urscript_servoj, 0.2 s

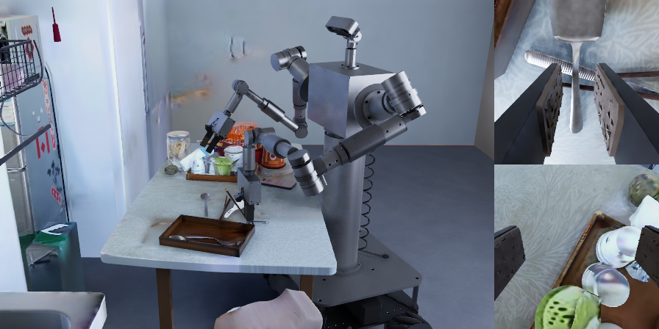R joints 84 -102 -60 -133 24 94 -6, 372 -440 154, 56 0 -83, 1 -100 0, 78. L joints 20 91 -20 -87 -66 83 -89, 353 38 38, -1 -1 -100, -6 -100 1, 21. Camera 936 1614 847, -32 -88 -34, -94 34 0
servoj([1.4633, -1.7887, -1.0491, -2.3296, 0.4186, 1.6380, -0.1092]) # right
rq_move(0) # right
servoj([0.3528, 1.5888, -0.3418, -1.5148, -1.1598, 1.4462, -1.5611]) # left
rq_move(187) # left

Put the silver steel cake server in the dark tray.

servoj([0.3528, 1.5935, -0.3365, -1.5058, -1.1601, 1.4450, -1.5563]) # left
rq_move(186) # left
